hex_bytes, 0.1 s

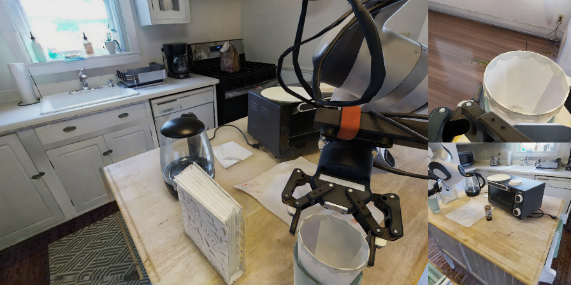R 139 276 180, -46 47 -75, -86 -1 52, 88. Camera 422, -3 48 88, 100 6 0

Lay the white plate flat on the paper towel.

8037FF79780080080000E
